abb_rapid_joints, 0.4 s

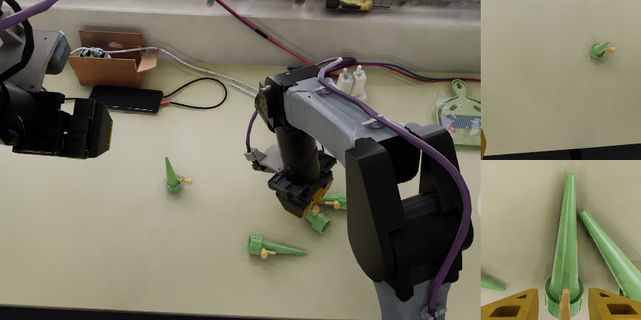R joints 24 127 100 -79 7 -26, 335 -83 41, -20 -23 -95, 78 -62 -2, 26. L joints 12 77 97 -83 7 12, 276 248 300, 45 -3 -89, -4 -100 2, 93. Camera 1 7 699, 53 4 -84, 8 -100 0
T_ROB_R: MoveAbsJ [24.0,127.2,99.6,-78.6,7.4,-26.5], vmax, fine, tool0;
T_ROB_R: g_MoveTo 25.8;
T_ROB_L: MoveAbsJ [11.8,77.5,96.5,-83.3,6.8,12.2], vmax, fine, tool0;
T_ROB_L: g_MoveTo 93.0;

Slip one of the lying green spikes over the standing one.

T_ROB_R: MoveAbsJ [23.8,128.2,95.8,-74.0,7.5,-26.2], vmax, fine, tool0;
T_ROB_R: g_MoveTo 25.9;
